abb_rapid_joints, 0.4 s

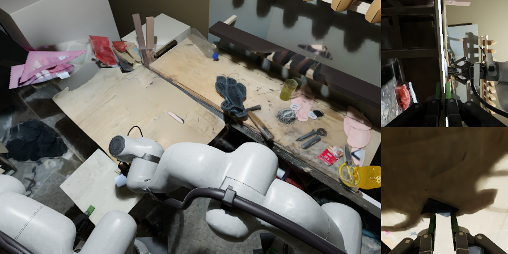R joints 64 45 -8 -94 -15 132 -60, 401 228 15, 21 -22 -95, 75 66 1, 21. L joints 63 64 24 -127 -69 70 107, 195 501 -22, 85 -52 4, -3 3 100, 4. Camera -1 52 1046, 48 1 -88, -3 -100 -2
T_ROB_R: MoveAbsJ [64.2,44.5,-7.8,-94.0,-15.2,132.4,-59.5], vmax, fine, tool0;
T_ROB_R: g_MoveTo 21.5;
T_ROB_L: MoveAbsJ [63.2,64.0,24.3,-127.1,-69.1,69.5,106.9], vmax, fine, tool0;
T_ROB_L: g_MoveTo 3.9;

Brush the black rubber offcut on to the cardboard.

T_ROB_R: MoveAbsJ [65.4,48.2,-6.4,-90.4,-13.3,131.9,-57.2], vmax, fine, tool0;
T_ROB_R: g_MoveTo 21.9;
T_ROB_L: MoveAbsJ [61.6,62.9,23.8,-128.9,-69.2,70.5,107.5], vmax, fine, tool0;
T_ROB_L: g_MoveTo 0.0;
